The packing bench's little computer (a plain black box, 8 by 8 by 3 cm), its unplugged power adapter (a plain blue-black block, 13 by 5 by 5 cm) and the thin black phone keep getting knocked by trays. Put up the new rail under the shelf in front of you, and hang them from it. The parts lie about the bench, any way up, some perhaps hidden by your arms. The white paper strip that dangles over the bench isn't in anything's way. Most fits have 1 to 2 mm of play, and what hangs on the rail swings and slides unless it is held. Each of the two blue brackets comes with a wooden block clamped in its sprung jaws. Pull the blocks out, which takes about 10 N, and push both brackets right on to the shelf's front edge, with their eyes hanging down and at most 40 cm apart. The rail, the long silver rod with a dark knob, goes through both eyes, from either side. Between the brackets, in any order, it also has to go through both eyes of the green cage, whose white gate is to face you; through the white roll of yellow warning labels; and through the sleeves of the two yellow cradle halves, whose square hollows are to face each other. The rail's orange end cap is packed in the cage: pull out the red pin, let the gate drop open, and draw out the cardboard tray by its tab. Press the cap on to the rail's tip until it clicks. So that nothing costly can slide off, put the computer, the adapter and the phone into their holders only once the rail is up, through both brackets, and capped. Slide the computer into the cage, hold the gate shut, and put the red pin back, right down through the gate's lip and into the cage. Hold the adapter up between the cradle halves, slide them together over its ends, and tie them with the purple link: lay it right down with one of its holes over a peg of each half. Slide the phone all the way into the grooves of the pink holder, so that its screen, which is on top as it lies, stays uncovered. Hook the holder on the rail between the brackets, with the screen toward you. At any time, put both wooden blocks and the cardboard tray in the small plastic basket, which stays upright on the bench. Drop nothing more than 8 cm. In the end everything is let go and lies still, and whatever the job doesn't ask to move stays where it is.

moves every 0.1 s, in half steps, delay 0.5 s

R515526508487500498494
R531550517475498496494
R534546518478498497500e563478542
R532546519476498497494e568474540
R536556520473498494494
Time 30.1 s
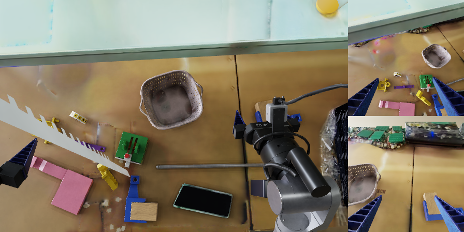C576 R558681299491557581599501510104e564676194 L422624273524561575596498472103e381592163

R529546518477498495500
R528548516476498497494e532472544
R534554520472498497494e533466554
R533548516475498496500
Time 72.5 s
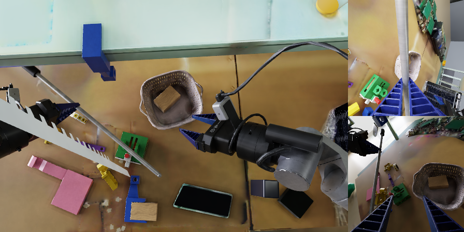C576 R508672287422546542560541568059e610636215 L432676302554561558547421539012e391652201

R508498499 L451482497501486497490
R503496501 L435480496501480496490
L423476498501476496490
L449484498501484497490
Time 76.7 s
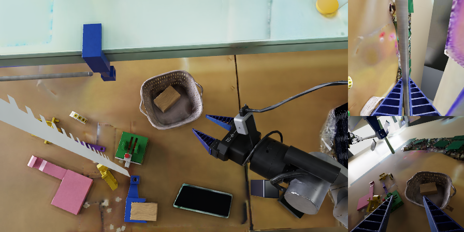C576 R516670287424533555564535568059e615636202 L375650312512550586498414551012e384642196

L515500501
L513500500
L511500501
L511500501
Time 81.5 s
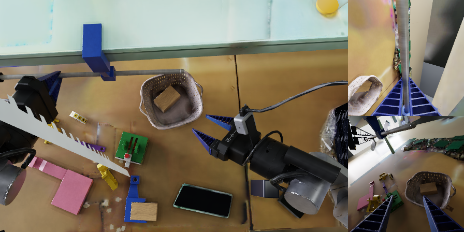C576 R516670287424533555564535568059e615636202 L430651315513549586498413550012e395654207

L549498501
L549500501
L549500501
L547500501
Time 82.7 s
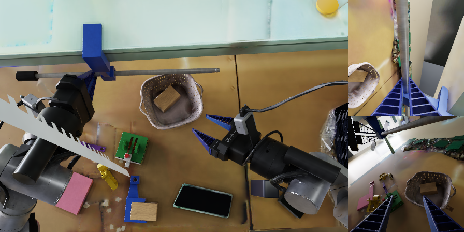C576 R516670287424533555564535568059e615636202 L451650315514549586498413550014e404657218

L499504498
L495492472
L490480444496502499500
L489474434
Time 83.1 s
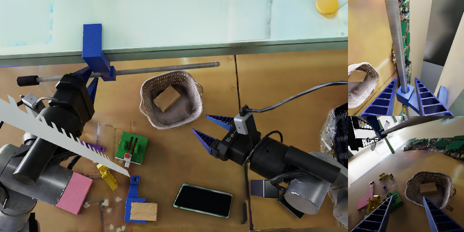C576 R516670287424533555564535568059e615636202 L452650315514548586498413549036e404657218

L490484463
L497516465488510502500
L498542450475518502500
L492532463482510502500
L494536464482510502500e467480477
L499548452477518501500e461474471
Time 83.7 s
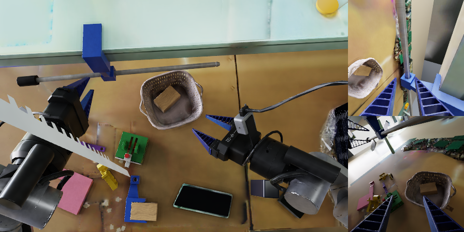C576 R516670287424533555564535568059e615636202 L450646305515550585498414551036e401656215

L493536466482512502500
L493536466482510502500
L497546453475516502500
L492538465482512502500e477480482
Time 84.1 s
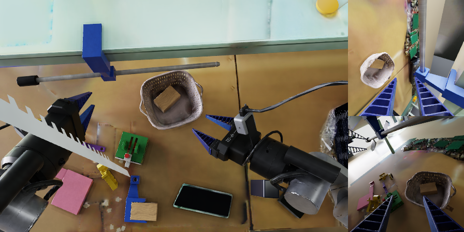C576 R516670287424533555564535568059e615636202 L451652297523560576505421561036e398655212

L492534465482512502500e474474485
L498546450474520504500
L496532468482512504500
L496530468482512502500
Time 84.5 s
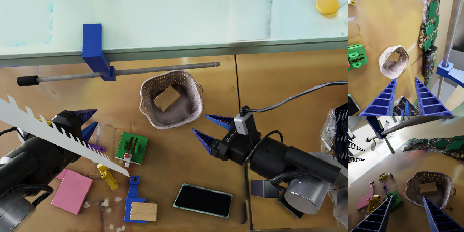C576 R516670287424533555564535568059e615636202 L451660288531571563514431571036e392651207

L498538450474522504500e478468499
L497538448473524507500e477458506
L499532452475526506500
L499530454475526506500
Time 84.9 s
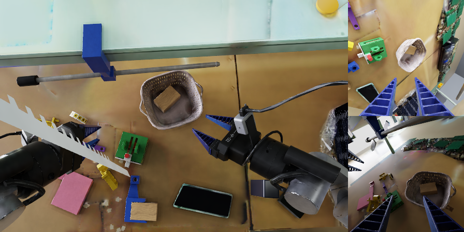C576 R516670287424533555564535568059e615636202 L451667280536579550523441577036e389648205

L498528456475526508500
L497538461477528508500e489462525
L494550464475526506500e491462524
L487562468475522506500
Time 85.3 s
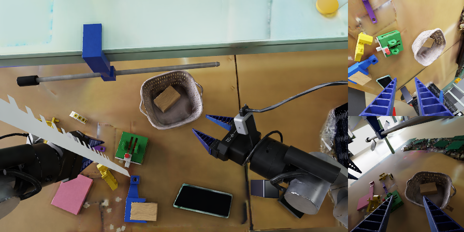C576 R516670287424533555564535568059e615636202 L452674270540587529538456581036e386642206

L489566472477522506500
L491550480482514504500
L490552482482512504500e505490522
L488562483480516504500e509490527
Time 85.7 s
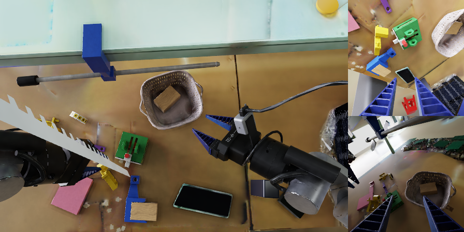C576 R516670287424533555564535568059e615636202 L452681261539592505557471577036e385637211

L484562484481514506500
L492536490489508504500
L492530490490506501500
L492532490490506501500e507494515
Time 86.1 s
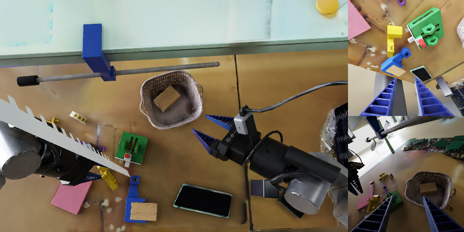C576 R516670287424533555564535568059e615636202 L451692255536592486569484571036e387638215

L492532490491506503500e506490517
L492526494493506504500
L496520493494504502500
L496516493494504500500
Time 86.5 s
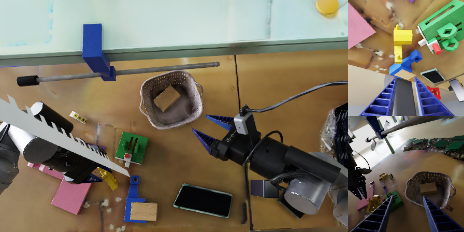C576 R516670287424533555564535568059e615636202 L449702253532591474575492565036e390638220

L494514496e501490510
L495512497496502501500e499486511
L492512496
L496512495496502501500
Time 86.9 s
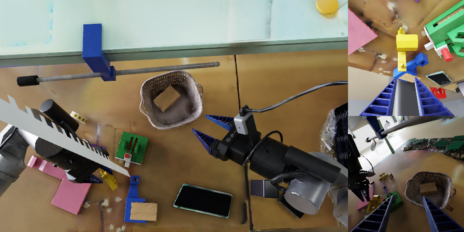C576 R516670287424533555564535568059e615636202 L448707252529590468578496562036e391638222

L496512495
L497508497
L497504499e501490508
L497502499e501490508
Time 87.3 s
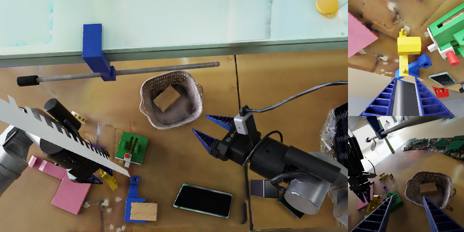C576 R516670287424533555564535568059e615636202 L447710251528589465580498560036e392637224

L494502500
L497502499
L497502499
hold
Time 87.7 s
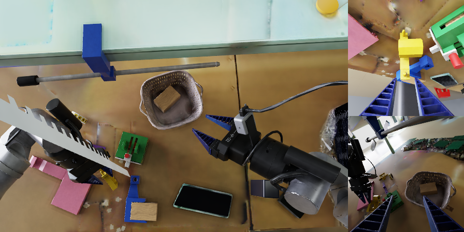C576 R516670287424533555564535568059e615636202 L447712250528589464581499559036e393638225

hold
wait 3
L506524487498502501500
L513548477497502503500
L511534482
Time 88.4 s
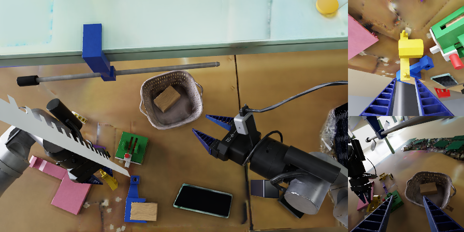C576 R516670287424533555564535568059e615636202 L447712250528589464581499559036e393637225

L506524487
L509530489
L506522487500500500464
L501506496500500500464
L500500500500500500479
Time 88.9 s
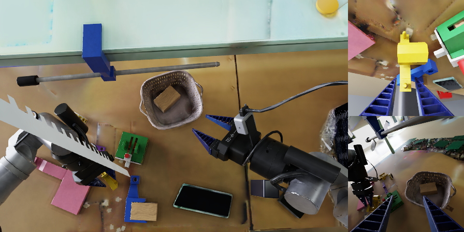C576 R516670287424533555564535568059e615636202 L448717248526589463581500558036e394639225

L500500500500500500486
L500500500500500500485
L500500500500500500485
L501484502
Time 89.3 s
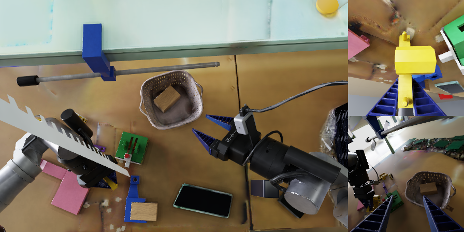C576 R516670287424533555564535568059e615636202 L450722246526589462581501558019e395641224

L499468504
L501456515
L502454518
L501472515
L500490506
hold
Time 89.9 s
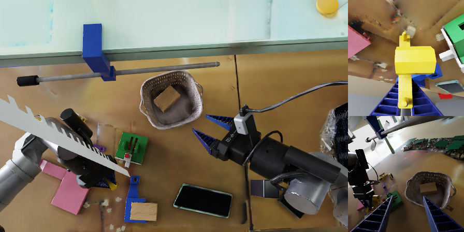C576 R516670287424533555564535568059e615636202 L450720246526589462581501559016e395641224

hold
R496512480506496492479 L519476506503496497490
R491526461511490482479 L538452513505490496490
R489528455511488482488 L543448515507490496490
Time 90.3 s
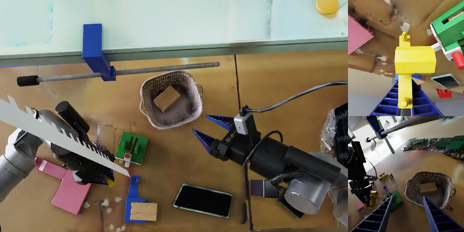C576 R516670287424533555564535568059e615636202 L450713248526589462581501558016e394638226

R489526460511490482500 L543450515507492496490
R489528460513490481500 L548450518506490494490
R485522463511490484500 L546452518508492493490
R487522466511490482500 L549458520508492493490
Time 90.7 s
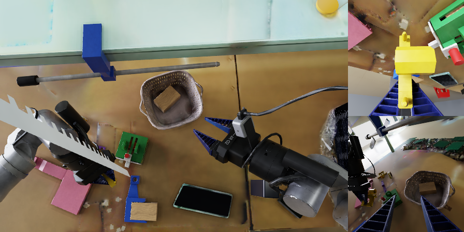C576 R516672285424535555565529571045e615636200 L452710249528589464579500561016e394637226

R484518472513490481500 L554462524506488494490
R483516474513492483500 L554464524506490492490
R482514478513492483500 L558468527506490492490
R478514480513492483500 L561472530506488492490
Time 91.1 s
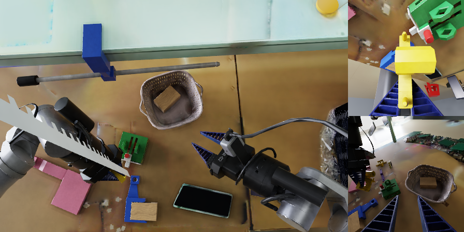C576 R514677278425540553562515577038e615638197 L460701252533589469575496566016e393635227

R478510484513492483500 L556474530506490492490
R475508489513492483500 L557478532505488490490
R473506496515492482500 L558480535505486490490
R473506496514492485500 L552482531503488491490
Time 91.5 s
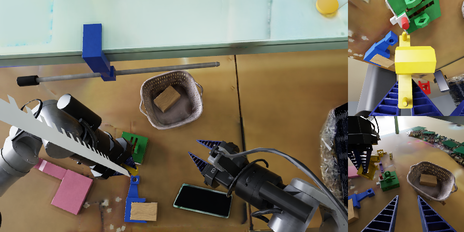C576 R512681272428546553558499581038e613642195 L470693256539589476569490572016e395634230

R482504497508496491500 L532488521502494493490
R493502498 L525494519503494495490
R497498499 L528496520502492493490
L528496516502494493490
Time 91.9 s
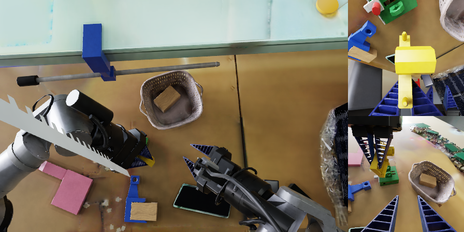C576 R507684270433550554552480583038e609649196 L484688263547587483560482578016e401635235

L522496514503494495490
L519496513501494496490
L514496510
L511498509501496497490
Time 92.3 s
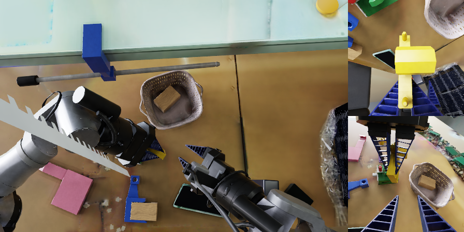C576 R505685269434552555549473583038e606652198 L491686267551585487555479580016e404636237

L511498507
L510498505501498497490
L510498505
L510500505499498498490
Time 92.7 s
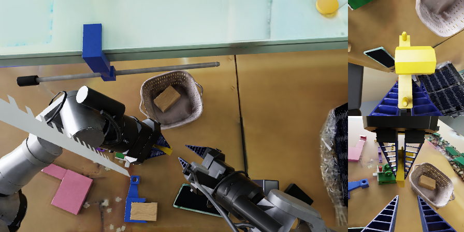C576 R505685269434552555549473583038e606652198 L496685270555583490551476583016e406638237

L508500506
L503500503
hold
hold
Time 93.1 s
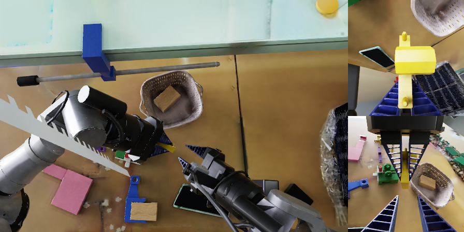C576 R505685269434552555549473583038e606652198 L498685272557582492549474583016e407638238

hold
R480516515
R460532530
R462534532
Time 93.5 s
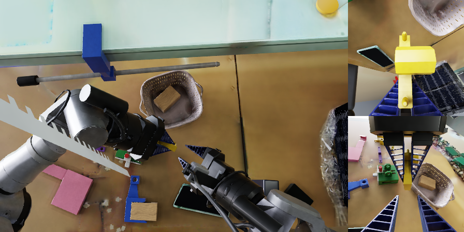C576 R505685269434552555549473583038e605653198 L499685272557582492548474584016e407638238

R471528527
R473526526
R486518515497500499462
R497508505498500501462
R503504503500500500477
R502502499500500500485
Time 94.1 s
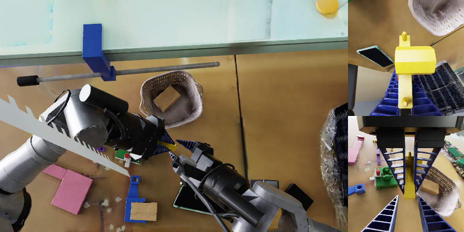C576 R497689274434551555549473583038e599658202 L499684272557582492548474584016e407638238

R502502499500500500485
R502504499500500500485
L500498500501500497518
L500500500501500497518
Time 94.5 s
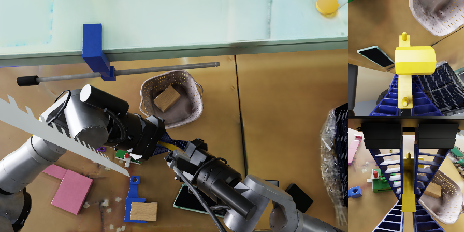C576 R495692277434551555548474583016e595660205 L499685272557582492548475584016e407639238

L500500500500500500514
hold
hold
L497502497
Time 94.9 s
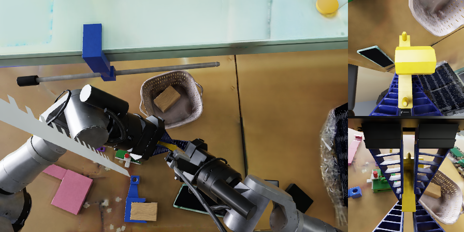C576 R495692277434551555548474583016e595660205 L499685272557581492548474584017e407639238

L497502497
L481478500
L465456503
L465450509
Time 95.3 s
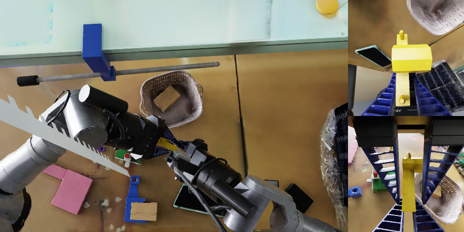C576 R495692277434551555548474583016e595660205 L499684273558581493548473584033e407638238

L480472504
L482478502
L481476500
L482474502
L485480501
L488484502
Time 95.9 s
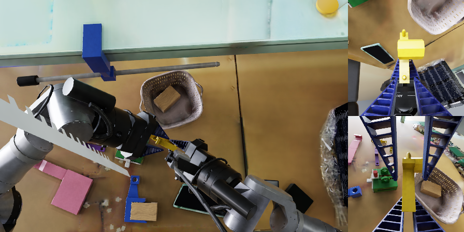C576 R495692277434551555548474583016e595660205 L494677273558581492548474584033e404635238

L490488501
L490490501
L490492501
L492492501
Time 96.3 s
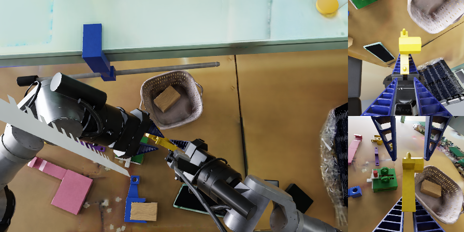C576 R495692277434551555548474583016e595660205 L490672274558581492548474584033e402632238

L492492501
L492492501
L494494502
L496498501
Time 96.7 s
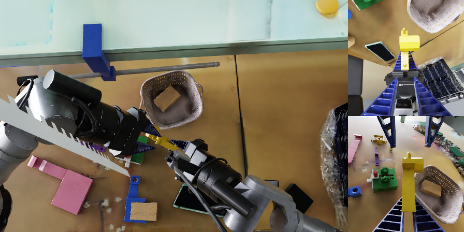C576 R495692277434551555548474583016e595660205 L489670274558581492548474584033e401631237

hold
hold
hold
hold
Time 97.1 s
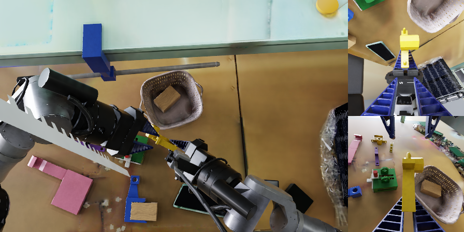C576 R495692277434551555548474583016e595660205 L488668274558581492548474584033e401630237

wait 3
R497476511502510499490 L468506500506506504528
R495454523506520500490 L441514499511512509528
R488436527511522503490 L432516497514514510515
R492460515507512502490 L458510495509510508500
R492460515505512503490 L457510497509510508524
R496452525506520500490 L440514497513514508524
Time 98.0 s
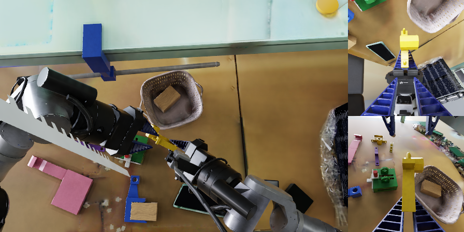C576 R495692277435552556550474583016e595661205 L486668274557582492549473583039e400629237

R490438527509522503490 L430518498514514510513
R492460513507514502490 L457512497509510508500
R498468513507512502490 L460514499509508508500
R509466520507520502490 L443520500514514510500
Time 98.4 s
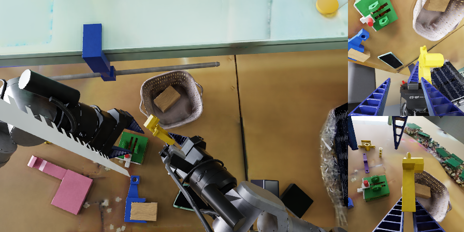C576 R494684281443549566560470574016e587666206 L475671274552585494558470576065e395627233

R508458523508522504490 L432524499516516509500
R501472510506512504490 L461514498508508506500
R514484510508512504490 L462518500509508508500
R533486516508520506490 L448528503514516510500
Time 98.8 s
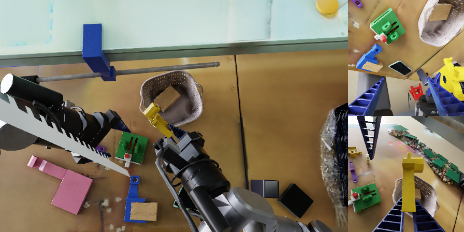C576 R494675286452545575569467564016e577669209 L463674274546589497566468568083e390625228

R535486518509522508490 L437534502515516512500
R546496516509520509490 L441536505514514510500
R553506514508520510490 L442538504516514509500
R562512515508522510490 L441540505516514511500
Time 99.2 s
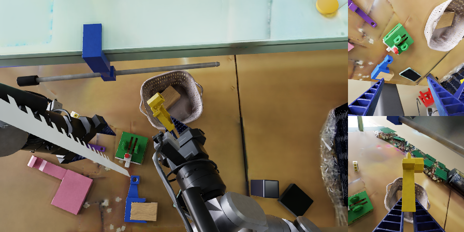C576 R496669290462540583578465552016e571671210 L452678274540591502574466559083e386623222

R565512516510520511490 L442542504515516512500
R570518515509520509490 L447544505514516510500
R572518514509520509490 L446544508514514510500
R540512508504512505490 L468526504506508506500
